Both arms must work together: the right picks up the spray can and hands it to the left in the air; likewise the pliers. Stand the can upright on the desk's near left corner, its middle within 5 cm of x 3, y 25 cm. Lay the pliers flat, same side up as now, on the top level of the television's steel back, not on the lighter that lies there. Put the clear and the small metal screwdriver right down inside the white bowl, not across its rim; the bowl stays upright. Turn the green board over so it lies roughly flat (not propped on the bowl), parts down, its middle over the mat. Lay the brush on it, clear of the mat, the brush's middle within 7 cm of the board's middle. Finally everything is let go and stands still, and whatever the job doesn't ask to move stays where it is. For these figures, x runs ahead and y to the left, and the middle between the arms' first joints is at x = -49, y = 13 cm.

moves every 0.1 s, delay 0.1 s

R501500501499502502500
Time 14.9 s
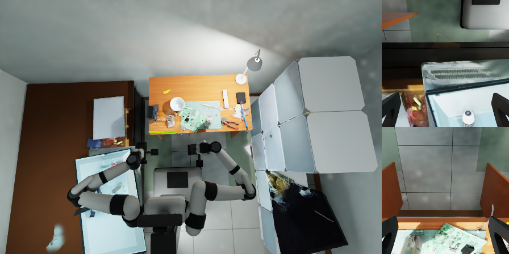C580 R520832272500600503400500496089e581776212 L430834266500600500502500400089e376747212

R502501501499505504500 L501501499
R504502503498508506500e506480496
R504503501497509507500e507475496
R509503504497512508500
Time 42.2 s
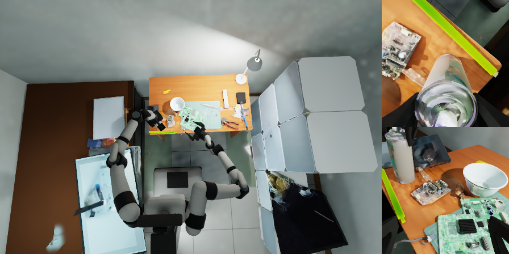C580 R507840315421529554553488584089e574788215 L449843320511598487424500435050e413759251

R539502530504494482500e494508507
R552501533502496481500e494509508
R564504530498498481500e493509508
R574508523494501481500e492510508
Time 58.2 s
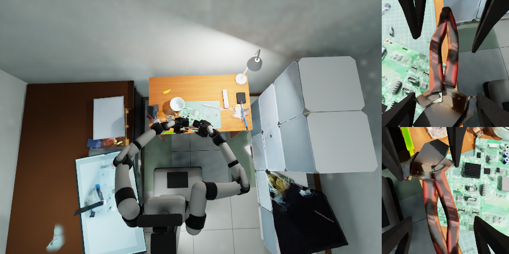C580 R516842311439576521533501594060e576782218 L503844312573568494492501400058e416773250

R510478498
R513471496
R513477496
R510485497
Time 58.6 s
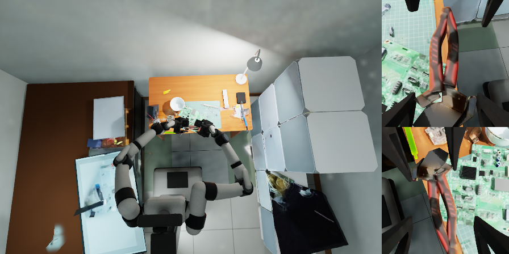C580 R520832310439576522533499594060e578778217 L503844312573568494491501400058e416773250

R505493498
R503498499
hold
R501501498
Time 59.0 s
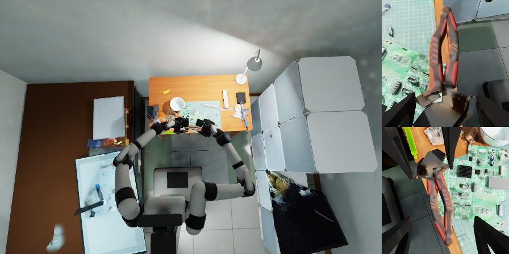C580 R521831310439576522534499594060e579775217 L503844312573568494491500400058e416773250

R501501498
hold
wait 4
L496500495
L493500490
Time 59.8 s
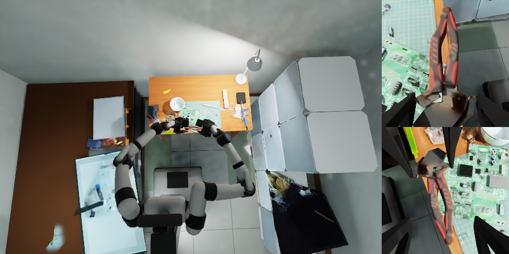C580 R521830310439577522533499594060e580775217 L503843312573568494492500400058e414772249

L484501482
L479501477
L473501477501498501490
L470501479501497501490
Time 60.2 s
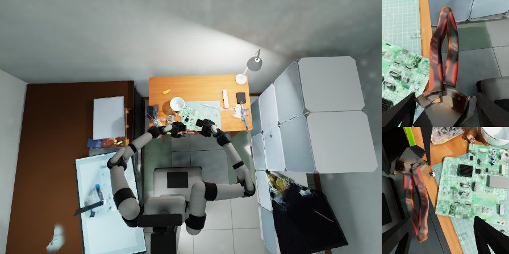C580 R521830310439577522533499594060e580775216 L496844302573568493491499400058e406770245

L469501480501496501490
L469501482501495501490
L468501484501494500490
L467500485501494500490
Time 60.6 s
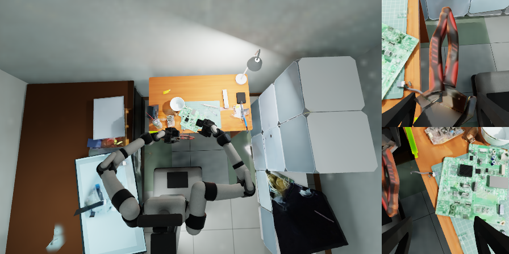C580 R521830310439577522533499594060e580775216 L484844293573568497497499400058e395765238

L466500485501493500490
L467500485501493500490
L467501484501494500490
L467500484501494500490
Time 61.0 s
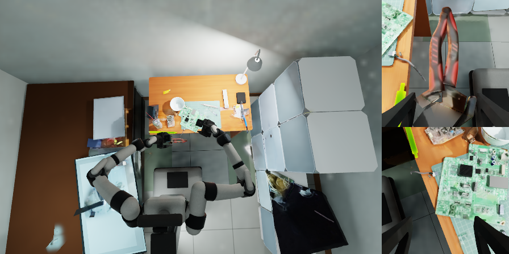C580 R521830310439577522533499594060e580775216 L471845286573568502505499400058e387760230

L467500484501494500490
L467500485502493501490
L467500484502493501490
L468499484501494500490
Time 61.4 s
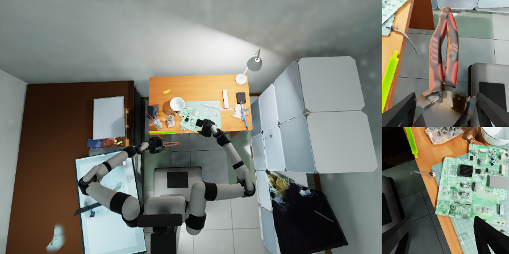C580 R521830310439577522533499594060e580775216 L459845279572568509513499401058e381755221

L467500484501494500490
L467501484501494501490
L468501483501494501490
L468500483501494500490
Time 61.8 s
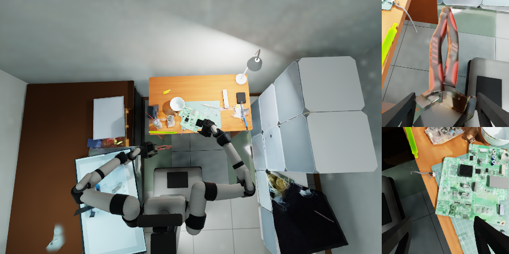C580 R521830310439577522533499594060e580775216 L447845273571569514520499402058e377750213

L468501483501494500490
L467502481501494501490
L469502480501494500490
L469502480501493500490
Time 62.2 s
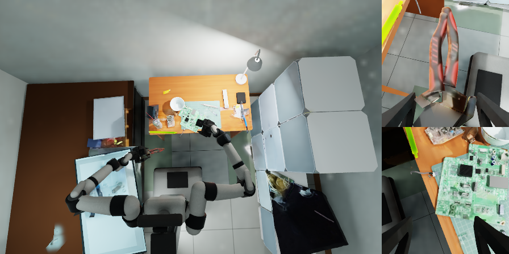C580 R521830310439577522533499594060e580775216 L433845266570568520528500404058e375744204

L467503481500493501490
L466504481500494501490
L467503481500494500490
L467504479500494500490
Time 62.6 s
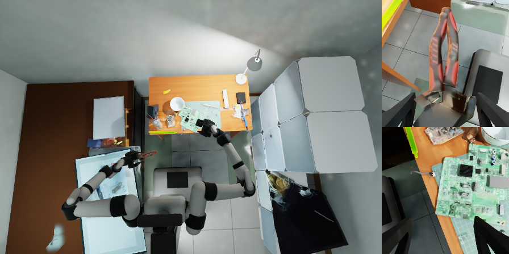C580 R521830310439577522533499594060e580775216 L421845260568568527536501407058e374741197

L468504478499494500490
L468503478499494501490
L468502479500494501490
L468503478500494500490
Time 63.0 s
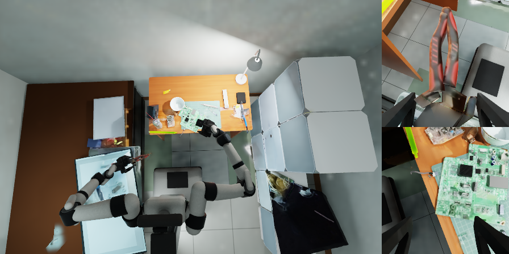C580 R521830310439577522533499594060e580775216 L408845252566568532543501410058e375738192

L468503479499493500490
L468503478499493500490
L469502478499494500490
L469503477499495500490
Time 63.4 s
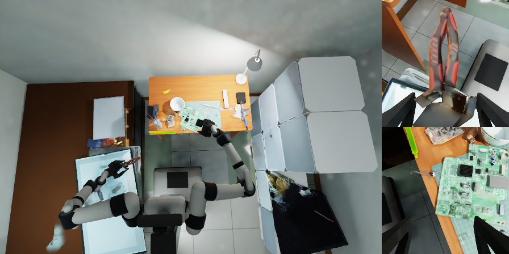C580 R521830310439577522533499594060e580775216 L395845246562568538551502414058e375737190

L470503477499495499490
L469504477499494499490
L470505477499494500490
L470506476498495500490
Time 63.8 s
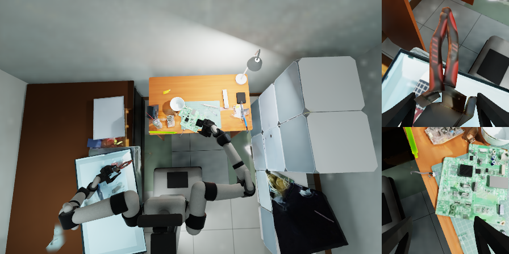C580 R521830310439577522533499594060e580775216 L382846239559568544558502418058e374738190

L471507477498496500490
L471509477499496500490
L473512480
L475516481499498499490
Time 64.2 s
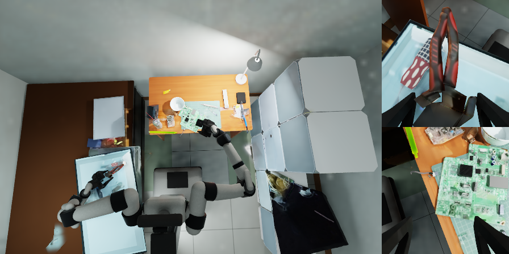C580 R521830310439577522533499594060e580775216 L368849231556568547562502422058e373744192

L477520481
L478522480
L483524484
L490526485
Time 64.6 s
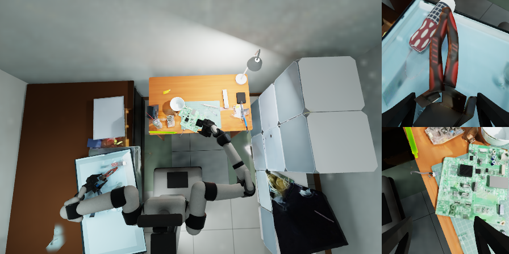C580 R521830310439577522533499594060e580775216 L358855226555568548564502423058e372754195

L498523490
L503519493
L504512496
L502507498
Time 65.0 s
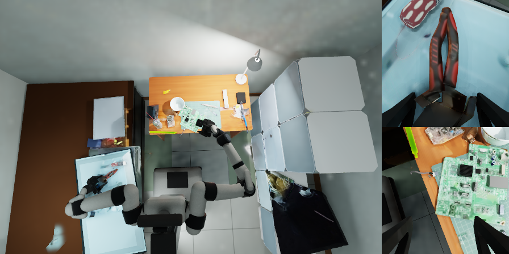C580 R521830310439577522533499594060e580775216 L357863224556568547563501423058e372764196

L501503498500501500525
L500501498500501500525
L501501497500500500522
L501501496499500500505
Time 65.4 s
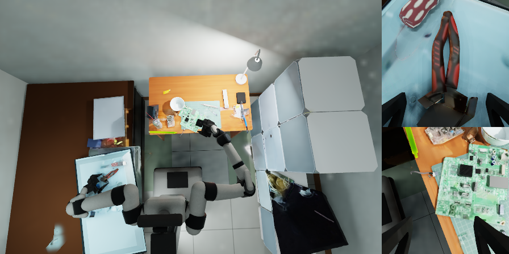C580 R521830310439577522533499594060e580775216 L356863224556568547563501422081e372765197

L501501496
L501502496
L501502497
L501497497
L501491497
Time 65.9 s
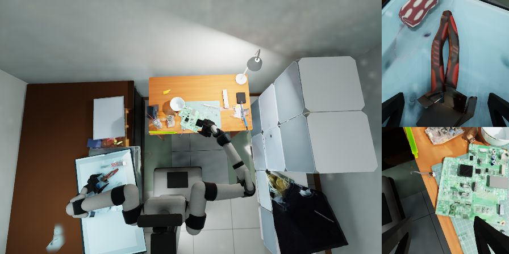C580 R521830310439577522533499594060e580775216 L357864223557568546563500422081e372764196

L497480498
L493471502
L490467499
L489467496
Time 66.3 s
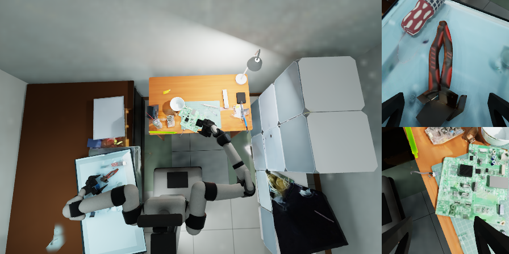C580 R521830310439577522533499594060e580775216 L356854222557568546563500422081e372757195

L490468495
L491469496
L494476498
L495483499
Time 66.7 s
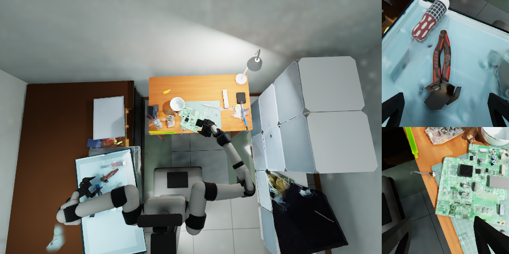C580 R521830310439577522533499594060e580775216 L352843219556569546563500423081e372748193

L498491500
L500496501
L501498502
L501498502
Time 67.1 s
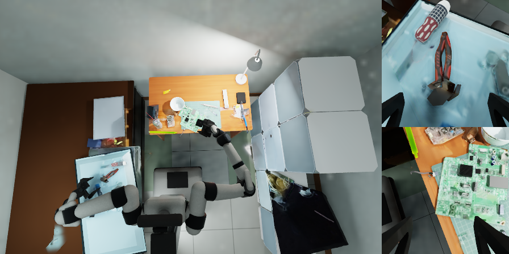C580 R521830310439577522533499594060e580775216 L352842219556569546563500423081e372746192

L500498502
hold
hold
hold
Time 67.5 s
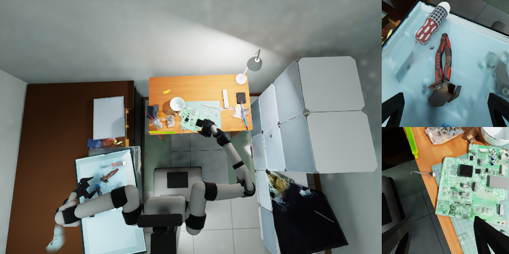C580 R521830310439577522533499594060e579775217 L352841219556569546563501422081e372746192

R502500503e499501501
R506501510502500499500e498503504
R513503520504501497500e495506507
R516504529505500496500e491509512
R516507533505499495500e488512516
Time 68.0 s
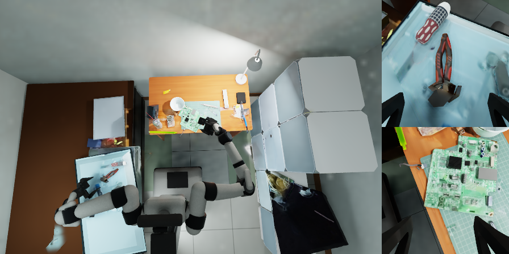C580 R528832316444579525535495594060e578776219 L352841219556569546563501422081e372746192

R518510535505499493500e485512520
R516513535504498492500e482512523
R514517534502497490500e478510526
R509520531500495488500e475508529
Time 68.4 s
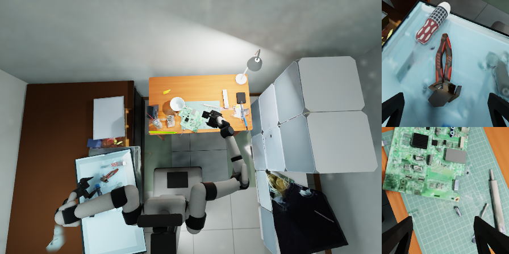C580 R539838330456585528532486593060e571780228 L352841219556569546563501422081e372746192

R503521526499493487500e472505530
R498521521497491487500e470502530
R495521516494490486500e468499530
R492519511492490485500e467496529
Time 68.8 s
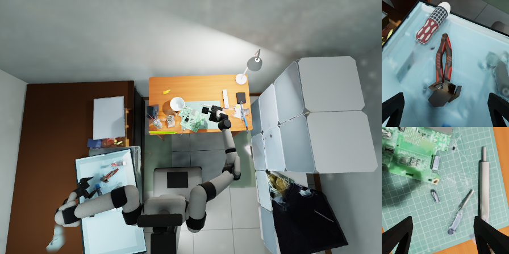C580 R544848338473594519520486597060e560781239 L352841219556569546563501422081e372746192

R488516507492489485500e468493527
R488512503492489486500e470492523
R490509501492490487500e473492519
R491506500493491489500e477492515
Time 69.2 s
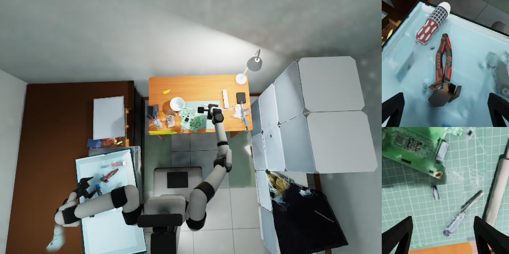C580 R543854339492600505505496600060e549779248 L352841219556569546563501422081e372746192

R491503499495493492500e482493511
R492502499497495495500e490495506
R496501499499497498500e495498503
R497501499
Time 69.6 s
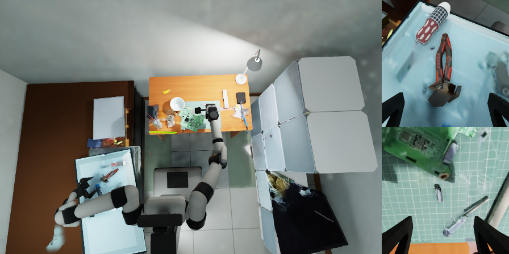C580 R541855339500600500499500600060e544777251 L352841219556569546563501422081e372746192

R497501499
R497500501
R497501500
hold
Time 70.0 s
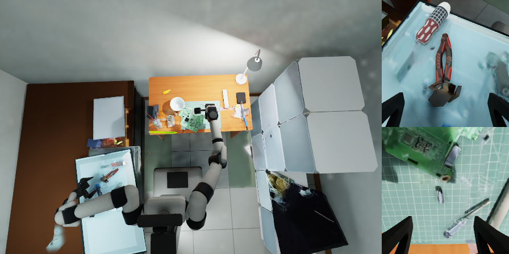C580 R541855339500600500499500600060e544777251 L352841219556569546563501422081e372746192

hold
hold
hold
R499502500500498500475
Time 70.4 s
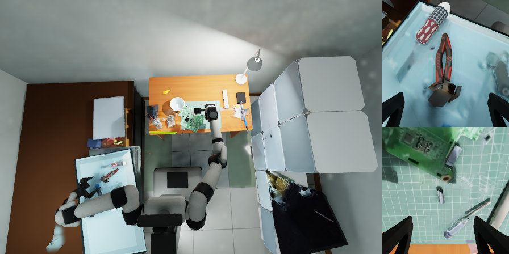C580 R541856338500600499498501600060e544777251 L352841219556569546563501422081e372746192

R499504500500497500475
R500511499500494500487
R499518499500491500500
R498521499500494500500
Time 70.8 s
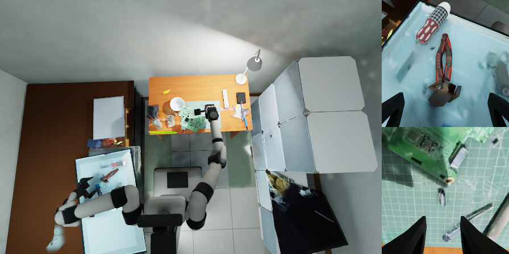C580 R541858338501600499489501599034e542778252 L352841219556569546563501422081e372746192

R496524499
R495520500
R493515499
R493510499
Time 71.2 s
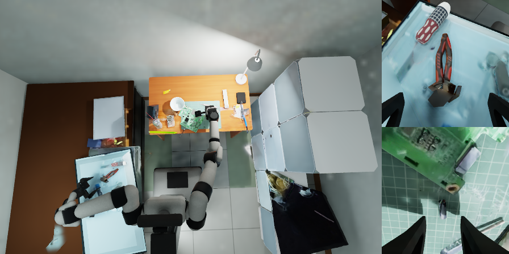C580 R541865338501600499487501599034e536780254 L352841219556569546563501422081e372746192

R496507500
R499505500501500501467
R498504498500500501467
R500501500500500500481
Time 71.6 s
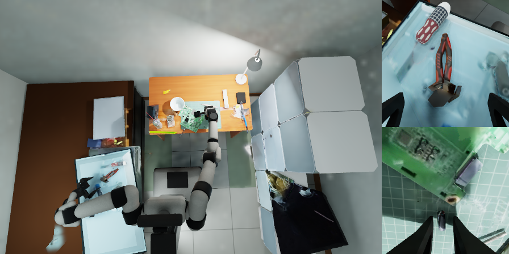C580 R540867338500600499486501599006e535782254 L352841219556569546563501422081e372746192

hold
hold
R498502499
R499498499
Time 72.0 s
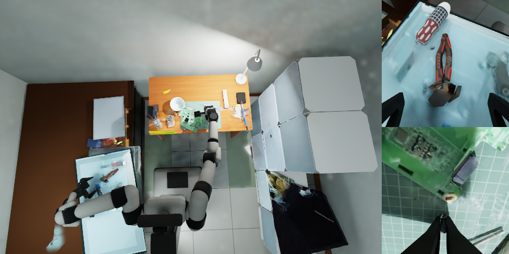C580 R541867338501600499487501599006e535781254 L352841219556569546563501422081e372746192

R499494499
R504484501
R509476502
R513469505502502498496
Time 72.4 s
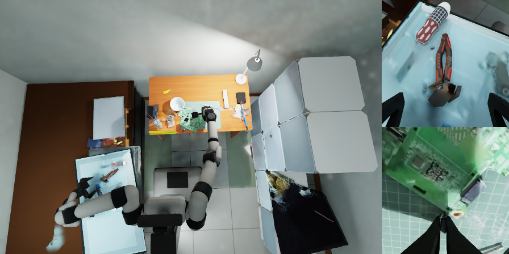C580 R537864336499600496485503599006e538778254 L352841219556569546563501422081e372746192

R510467507503502499495
R508476504
R508485501
R507493499
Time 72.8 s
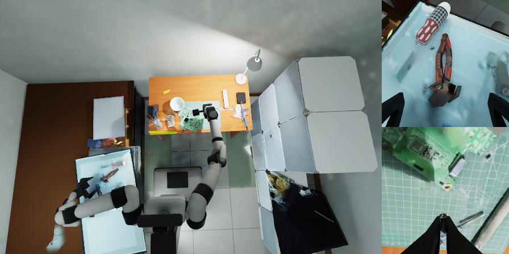C580 R538854339499600501486499599006e543773253 L352841219556569546563501422081e372746192

R505497499
R504498500
R504499499
R504499499
R504499500
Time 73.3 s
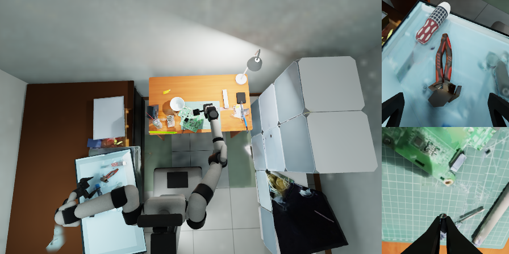C580 R538854338499600500486500599006e544772252 L352841219556569546563501422081e372746192

R503499500
hold
hold
R497499505501500499495e496500502
R487497517506500500495e488502505
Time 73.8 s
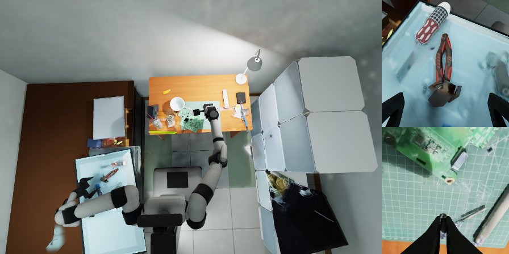C580 R540854339501600501487500599006e542772253 L352841219556569546563501422081e372746192

R472495532513499501495e478503509
R450493545519497502495e466505512
R437492547520497503495e457505513
R427492543521497504495e452503512
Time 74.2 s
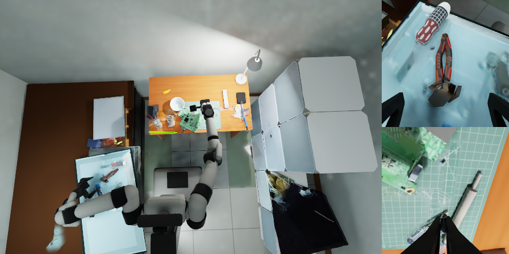C580 R528851354501598522486478597006e532773256 L352841219556569546563501422081e372746192

R418493535520496505495e451501509
R414494525517495505495e450499506
R415494515515494505495e454497504
R419496506512493505495e461496501
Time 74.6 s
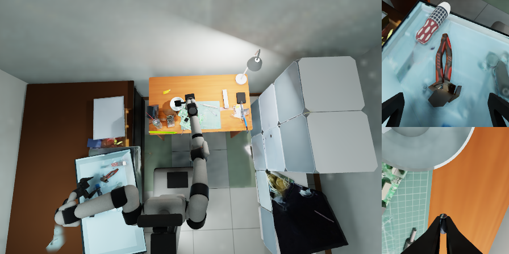C580 R497848366494589546483454587006e515773259 L352841219556569546563501422081e372746192

R436496501509494504495e469496500
R457496499506496503495e481496499
R480498499502498501495e491499499
R497499501
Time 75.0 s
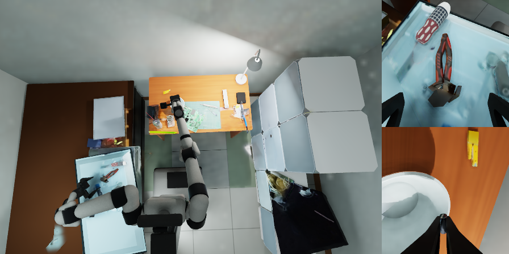C580 R478848365488585551480447582006e506772259 L352841219556569546563501422081e372746192

hold
R498499501
R499499501
hold
R499504499
R499507498
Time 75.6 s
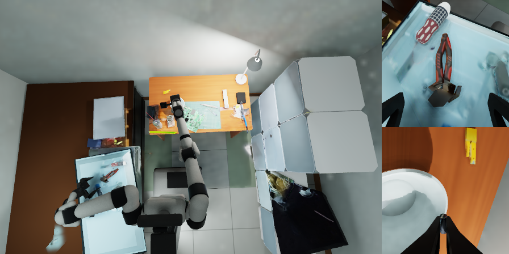C580 R479848365488585552480447582006e505773259 L352841219556569546563501422081e372746192

R499517494
R498522493
R498522493
R498519494
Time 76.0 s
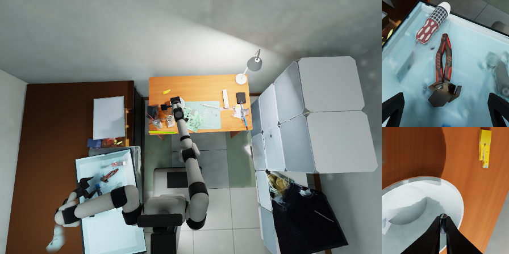C580 R479856363488585551480448583006e506777258 L352841219556569546563501422081e372746192

R499511497
R499508498
R499504500
R500503500
